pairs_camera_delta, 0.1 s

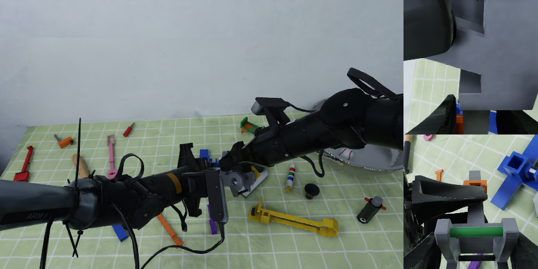R 66 52 497, -61 34 71, 73 -9 68, 47. L 17 84 552, 54 -6 84, 13 99 -1, 28. Camera 547, -7 -71 -70

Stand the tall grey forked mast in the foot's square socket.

R: position x=+0 y=+0 z=+0 rotation rx=+0.1 ry=+0.0 rz=-0.1 grip=-45 | L: position x=-1 y=+0 z=+0 rotation rx=+0.4 ry=-0.3 rz=-0.3 grip=-28
